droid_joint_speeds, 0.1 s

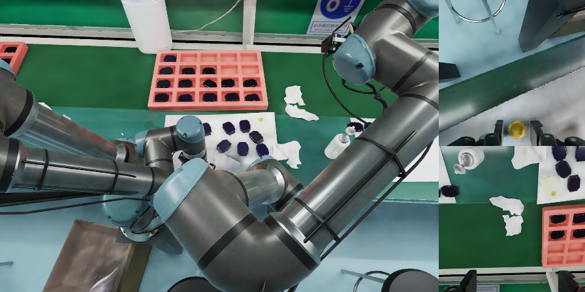R joints 44 -127 110 -95 -70 -40, 372 -323 427, 49 -1 -87, 4 100 1, 88. L joints 15 -111 157 -136 -90 -54, 185 79 19, 0 0 -100, 36 93 0, 33. Camera -185 -14 930, 47 2 -88, 4 -100 0

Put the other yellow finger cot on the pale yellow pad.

[0.00, 0.00, 0.00, 0.00, 0.00, 0.00, 0.00, 0.00, 0.00, 0.00, 0.00, 0.00, 0.00, 0.90]
